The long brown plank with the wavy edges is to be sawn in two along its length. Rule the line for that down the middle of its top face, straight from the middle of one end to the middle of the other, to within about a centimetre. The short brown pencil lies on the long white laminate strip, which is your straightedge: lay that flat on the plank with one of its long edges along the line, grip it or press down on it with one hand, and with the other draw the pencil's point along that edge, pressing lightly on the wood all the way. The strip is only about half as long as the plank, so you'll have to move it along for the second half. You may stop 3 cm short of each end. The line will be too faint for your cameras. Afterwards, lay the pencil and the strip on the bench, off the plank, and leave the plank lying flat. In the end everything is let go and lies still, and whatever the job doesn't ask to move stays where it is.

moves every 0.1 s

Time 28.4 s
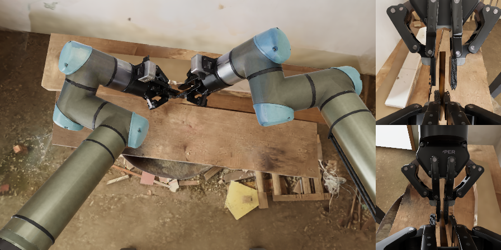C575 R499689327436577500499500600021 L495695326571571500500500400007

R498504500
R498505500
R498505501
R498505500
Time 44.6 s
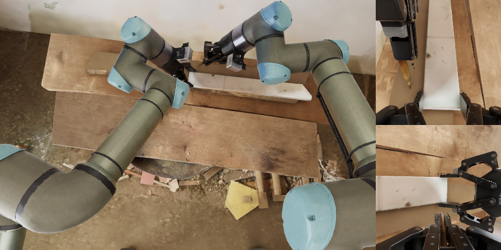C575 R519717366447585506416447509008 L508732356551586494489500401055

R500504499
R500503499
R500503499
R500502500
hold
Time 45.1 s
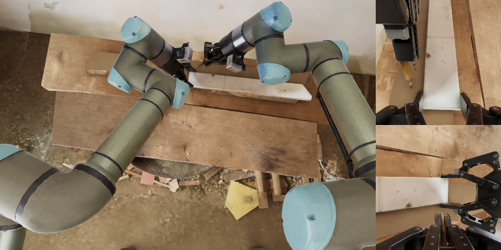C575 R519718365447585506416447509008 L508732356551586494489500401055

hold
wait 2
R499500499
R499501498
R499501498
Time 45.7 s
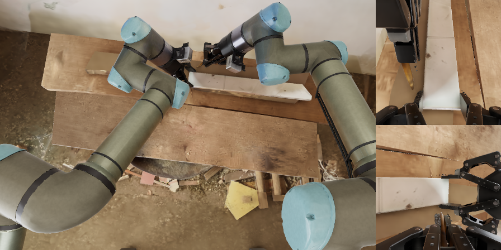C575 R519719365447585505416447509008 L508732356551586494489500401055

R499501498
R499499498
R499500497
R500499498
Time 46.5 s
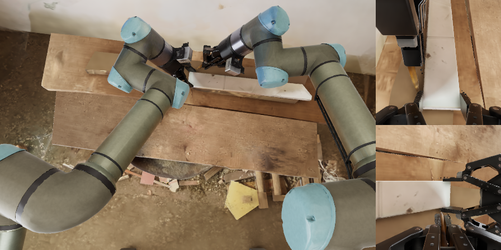C575 R519720364447585505416447509008 L508732356551586494489500401055

R500500498
R500499499
R499499498
R499498499
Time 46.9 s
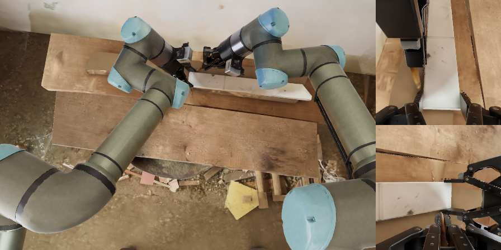C575 R518721363447585505416447509008 L508732356551586494489500401055

R499499499
R500500499
hold
R500500499
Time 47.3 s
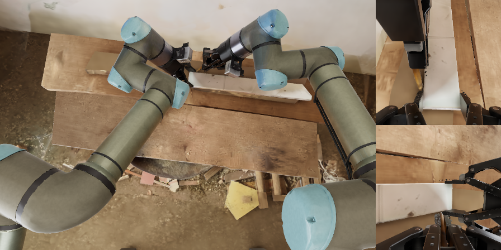C575 R518722363447585505416447509008 L508732356551586494489500401055

R500499500
R500500500
R500500500
R500501500
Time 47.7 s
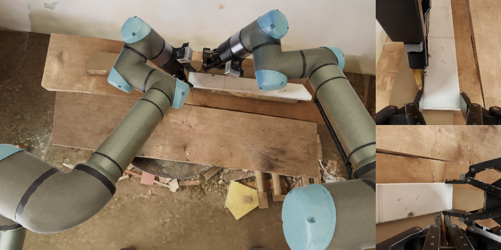C575 R518722363447585506416447509008 L508732356551586494489500401055

R500502500
R500502500
R500502499
R500503499
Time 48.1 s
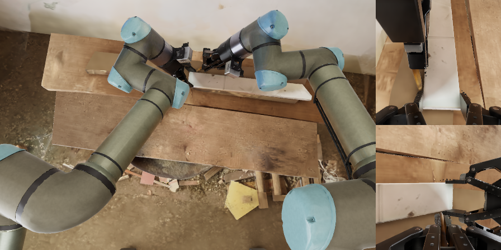C575 R518722363447585506416447509008 L508732356551586494489500401055

R500504499
R500502500
R500503500
R500503500
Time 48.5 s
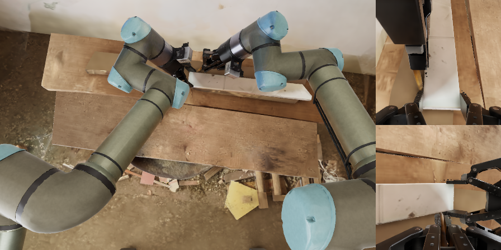C575 R518723363447585506416447509008 L508732356551586494489500401055

R500503500
R500502500
R500503500
R500503500
R500500500
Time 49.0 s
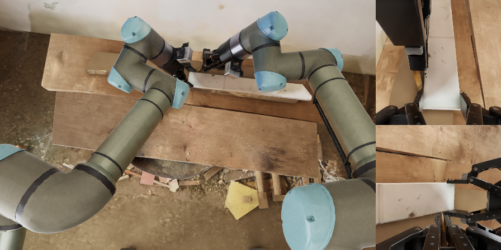C575 R518723363447585506416447509008 L508732356551586494489500401055

hold
R500499500
hold
hold
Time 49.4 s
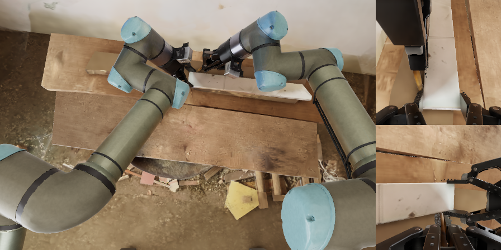C575 R518723363447585506416447509008 L508732356551586494489500401055

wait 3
R500500500
R501501499
hold
R504501498
R507500498
R512500497
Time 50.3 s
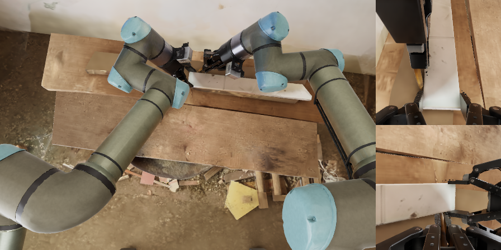C575 R519723362447584506416446509008 L508732356551586494489500401055

R515500498
R517500497
R518501498
R513500498
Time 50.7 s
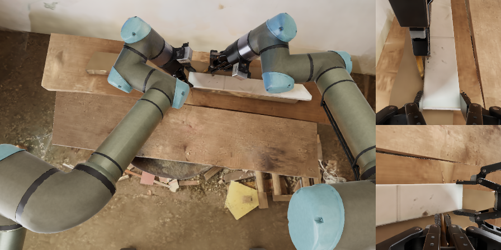C575 R525723362447584506416446509008 L508732356551586494489500401055

R513500498
R515500497
R514500498
R513500498
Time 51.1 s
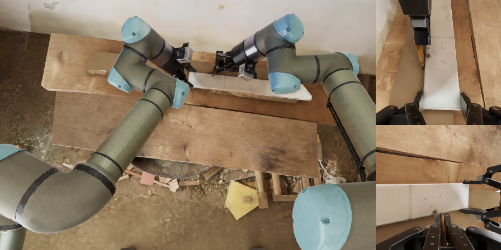C575 R529724361447584506416446509008 L508732356551586494489500401055

R514500498
R513500498
R514500498
R514500498
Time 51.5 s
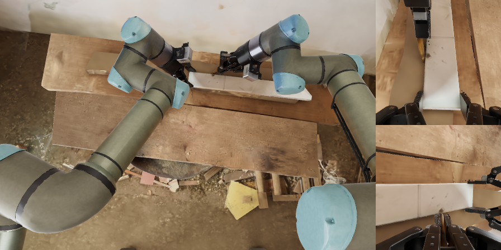C575 R533724361447584506416446509008 L508732356551586494488500401055

R514500498
R513500498
R514500497
R513500498
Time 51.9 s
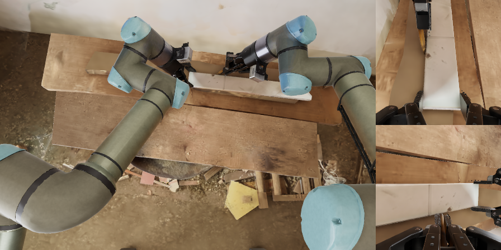C575 R537724360447584506416446509008 L508732356551586494488500401055

R513500498
R515500498
R514500498
R514500498
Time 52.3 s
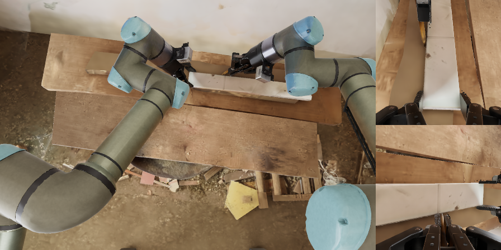C575 R541724360447584506416446509008 L508732356551586494488500401055

R514500498
R513500498
R513500498
R514500497
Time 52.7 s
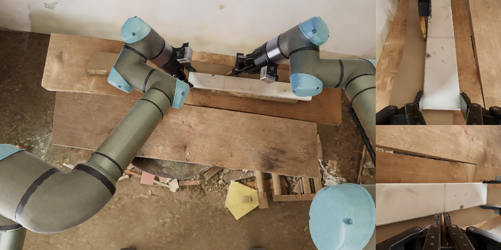C575 R546724359447584506416446509008 L508732356551586494488500401055

R513500497
R513500498
R514500498
R514500498
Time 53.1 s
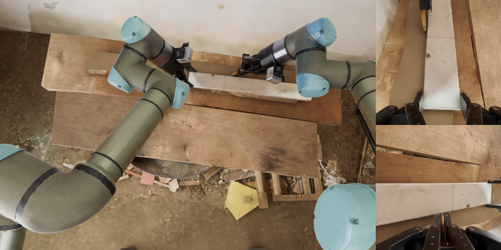C575 R550724359447584506416446509008 L508732356551586494488500401055

R513500497
R514500497
R513500498
R514500498
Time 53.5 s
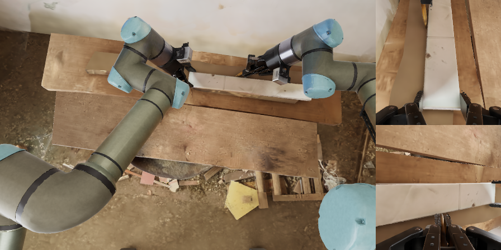C575 R554725358447584506416446509008 L508732356551586494488500401055

R514500498
R514500498
R513500498
R514500497
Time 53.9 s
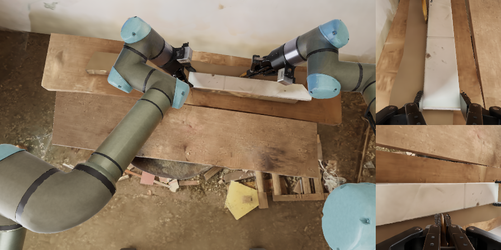C575 R558725358447584506416446509008 L508732356551586494488500401055

R513499497
R513499497
R514499498
R513499498
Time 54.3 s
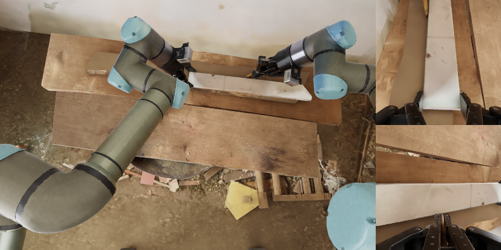C575 R563725357447584506416447509008 L508732356551586494488500401055

R513500498
R514500498
R513500498
R513499498
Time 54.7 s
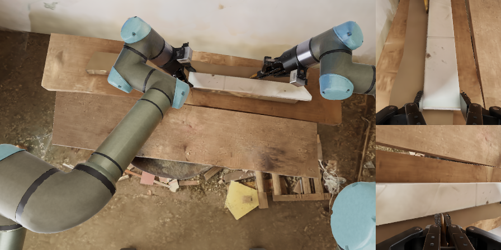C575 R567725357447584506416446509008 L508732356551586494488500401055

R514499497
R513499497
R512500498
R513500498
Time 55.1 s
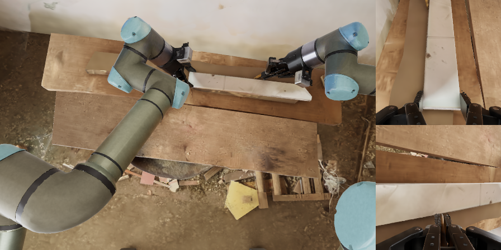C575 R571725356447584506416446509008 L508732356551586494488500401055

R512500498
R513500497
R514500497
R514500497
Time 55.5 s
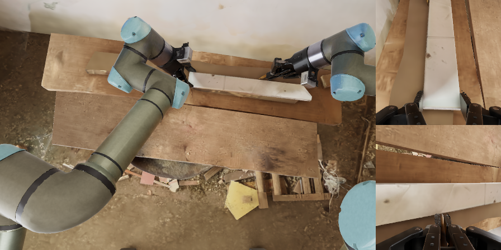C575 R576725356447584506416446509008 L508732356551586494488500401055

R513500498
R514500498
R513500498
R514499497
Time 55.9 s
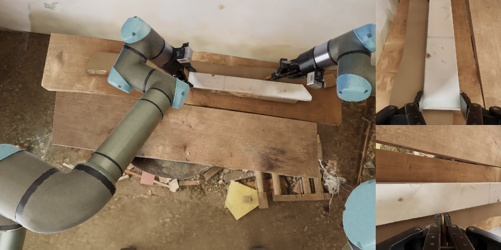C575 R580726356447584506416446509008 L508732356551586494488500401055

R514499497
R513499497
R512499498
R514500498
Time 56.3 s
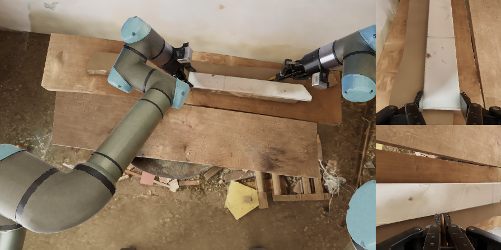C575 R584726355447584506416446509008 L508732356551586494488500401055

R513500498
R513500498
R513500497
R512499497
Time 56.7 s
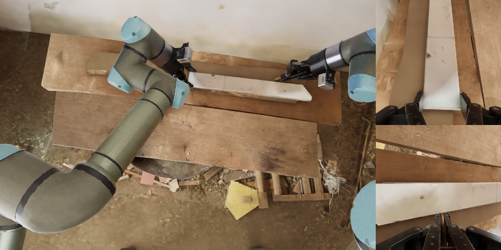C575 R588726354447584506416446509008 L508732356551586494488500401055

R513499497
R514499497
R513500498
R512500498
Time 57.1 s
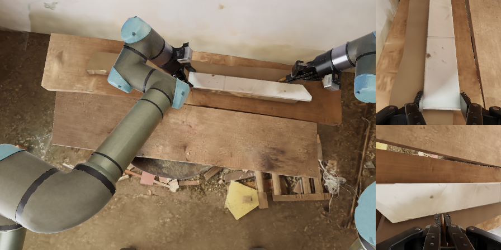C575 R592726354447584506416446509008 L508732356551586494488500401055

R514500498
R513500498
R513500498
R514499498
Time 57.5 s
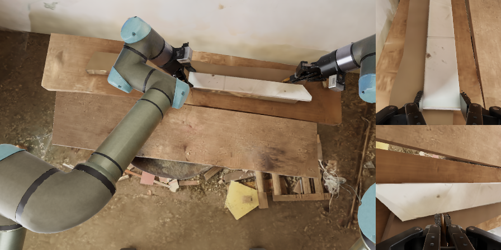C575 R596726353447584506416446509008 L508732356551586494488500401055

R514499498
R514499498
R514499498
R513499498
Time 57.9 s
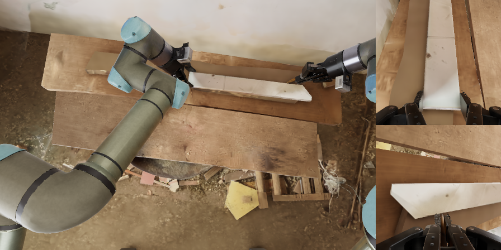C575 R601727353447584506416446509008 L508732356551586494488500401055

R512499498
R512499498
R514499498
R512499499
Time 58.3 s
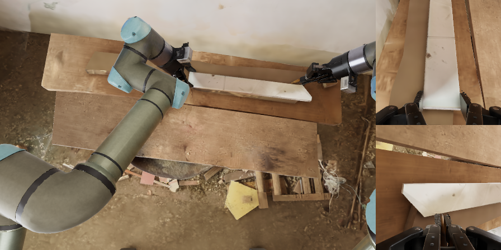C575 R605727352447584506416446509008 L508732356551586494488500401055

R511499499
R510499499
R509500499
R508500499
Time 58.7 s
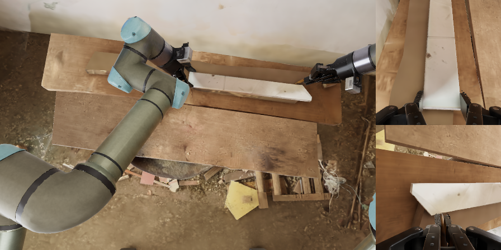C575 R608727352447585506416447509008 L508732356551586494488500401055

R508500499
R507500499
R506500499
R506500500
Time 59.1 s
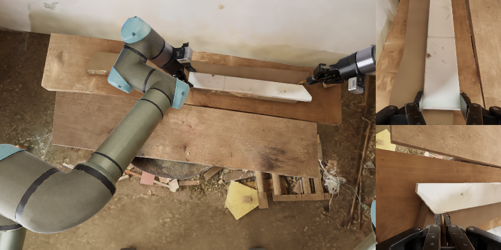C575 R610727352447585506416447509008 L508732356551586494488500401055

R506500500
R504500500
R503500499
R503501499
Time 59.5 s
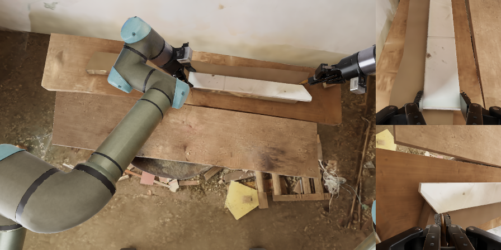C575 R612727352447585506416447509008 L508732356551586494488500401055

R504501499
R504501499
R504501499
R503500499
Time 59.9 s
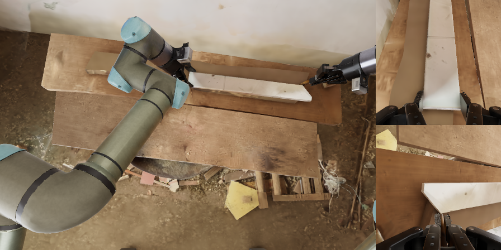C575 R613727351447585506416447509008 L508732356551586494488500401055

R503500500
R503500500
R504500500
R503500499
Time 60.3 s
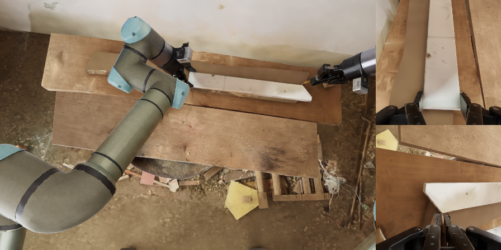C575 R614727351447585506416447509008 L508732356551586494488500401055

R504500499
R503500500
R503500500
hold
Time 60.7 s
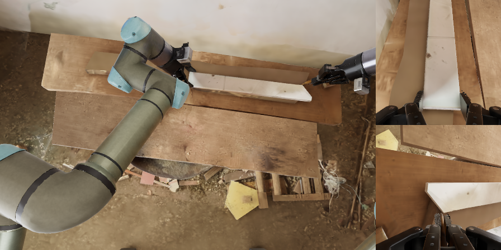C575 R615727351447585506416447509008 L508732356551586494488500401055

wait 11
R499494500500499499492 L499500500
R499488501499498499492 L499499500
R498483501499497498492 L499497500
R498482502500497498492 L500497500
R496484499499494495492 L500497500
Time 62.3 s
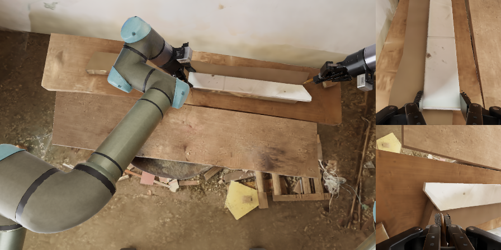C575 R614723351449586503414449507008 L508732356551586494488499401055

R496482498498491493492 L500497500
R494481497496489491492 L500497500
R496487498497492494492 L500497500
R496492498498494496492 L494498501
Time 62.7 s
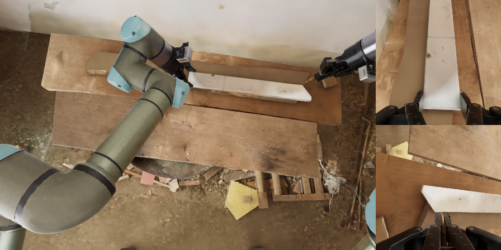C575 R613717350457590494410457499008 L507732356551586494489500401055

R497496498499496497492 L488498501
R495495497499495497492 L483499502
R496495498498495496492 L484499502
R496494497498495497492 L484499502
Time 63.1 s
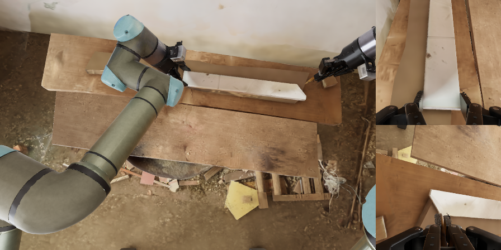C575 R612715350461591490408460494008 L502731357551586494489500401055

R496494498498495496492 L484499502
R495495497499495497492 L483499501
R496496498499496497492 L487499501
R496497497499496497492 L487499501
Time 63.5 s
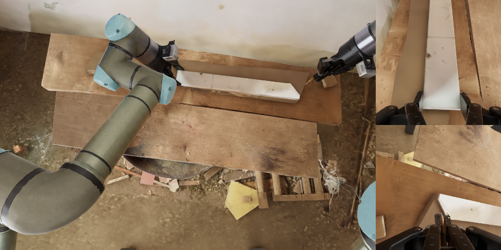C575 R611714349465593487407464490008 L497731357551586494489500401055

R496496497498496497492 L487499502
R495496496498495496492 L483499502
R495496496498495496492 L483499502
R494496496499494496492 L483498501
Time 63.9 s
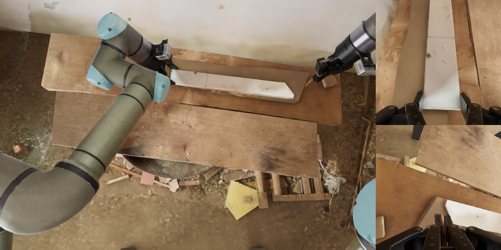C575 R610713347470594483406468485008 L491731358551586494489500401055

R494495496499495497492 L484499502
R495496496498495497492 L483499502
R496496497499496497492 L487499502
R496496497499496497492 L487499501
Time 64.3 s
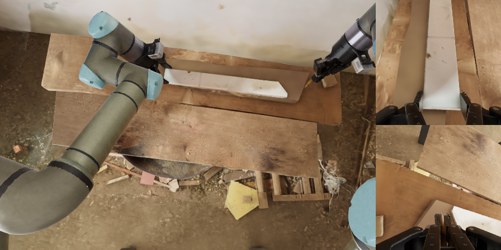C575 R608711346475595479406471480008 L486731359551586494489500401055

R495498495499496497492 L487499501
R494496495498495496492 L483499501
R494495495499495496492 L483499502
R494495496499495496492 L483499502
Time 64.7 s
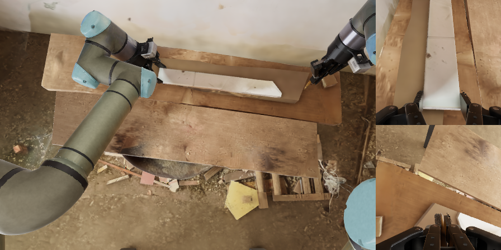C575 R607711344481595476406475476008 L480730359551586494489499401055

R494497494498495497492 L484499502
R493495495498494496492 L484498502
R495496496499496497492 L487499501
R494499496499496497492 L487499501
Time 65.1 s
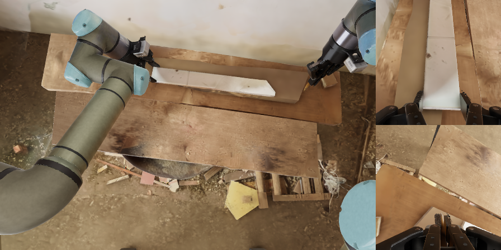C575 R605710342486595473407478471008 L475730360551586494489500401055

R495499495499496497492 L486499501
R493497494498495496492 L484498502
R493497494499495496492 L483499502
R493496494499495497492 L484499502
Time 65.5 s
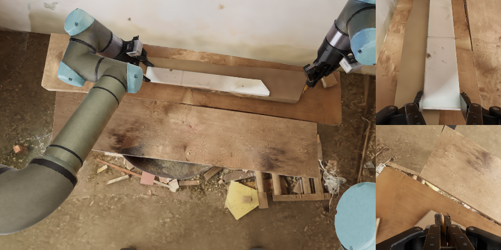C575 R603710340492595471408482466008 L469730360551586494489499401055

R493497494499495497492 L484498502
R494496494498495496492 L484498502
R494496496499496497492 L487498502
R494497496499496497492 L487499502
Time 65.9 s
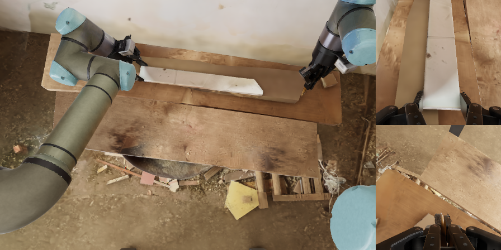C575 R601709339497595469409485461008 L464730361551586494489499401055

R494498495499496497492 L487498502
R493498493499495496492 L484498503
R493498493499495496492 L483498503
R492498493499495497492 L483498503
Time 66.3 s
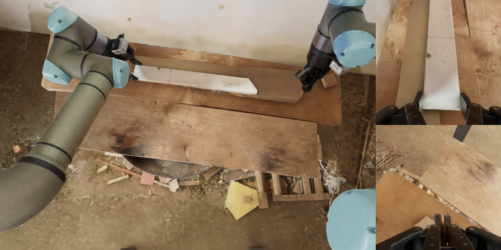C575 R599709337503594467411488456008 L458729361551586494489499401055

R493498494498495496492 L484499502
R493498493498495496492 L484498502
R494498495499496497492 L487498502
R494500494499496498492 L487498502
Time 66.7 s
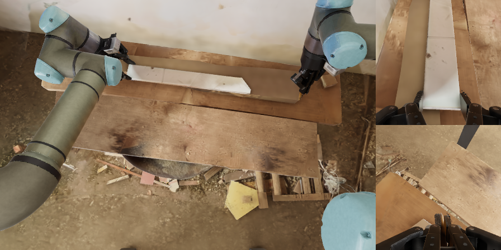C575 R597709334509593465413491451008 L453729362551586494489499401055

R494499494499495497492 L487498503
R492498493499494496492 L484499503
R492499492498495496492 L483499503
R492499492498495497492 L483500502
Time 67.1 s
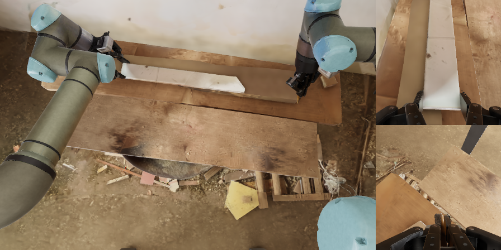C575 R594709332515592464416493446008 L447728363551586494489500401055

R493499493498495496492 L484501502
R493499493499495496492 L484501502
R494499494499496497492 L487502502
R494499494499496497492 L487501502
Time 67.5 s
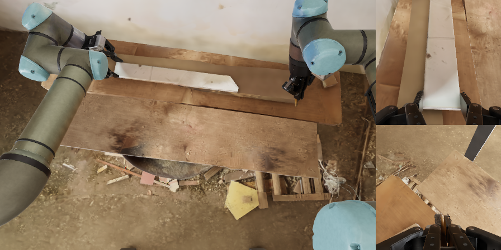C575 R592709330521591464419496442008 L442728363551586494489500401055

R493499495499496497492 L487502502
R492500493499495496492 L484501502
R493501492499495497492 L483502502
R493500492499495497492 L483501502
